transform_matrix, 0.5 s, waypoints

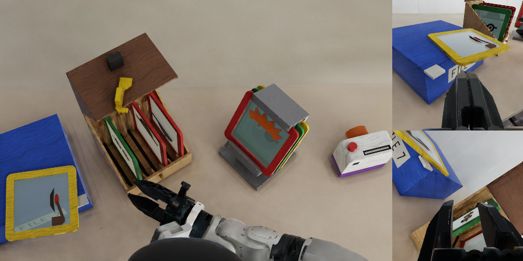R 264 109 98, 42 91 3, 51 -27 82, 25. L 131 325 93, 93 -36 -11, -35 -93 7, 0. Camera -3 -3 859, 45 3 -89, 7 -100 1
right matrix: -0.746 0.514 0.423 0.264 0.329 -0.267 0.906 0.109 0.578 0.815 0.030 0.098; gripper: 0.025
left matrix: 0.123 -0.351 0.928 0.131 0.024 -0.934 -0.356 0.325 0.992 0.066 -0.107 0.093; gripper: 0.000

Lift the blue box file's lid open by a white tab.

right matrix: -0.994 0.084 0.074 0.229 0.072 -0.026 0.997 0.156 0.086 0.996 0.020 0.081; gripper: 0.026
left matrix: 0.002 -0.198 0.980 0.122 0.010 -0.980 -0.198 0.347 1.000 0.010 0.000 0.060
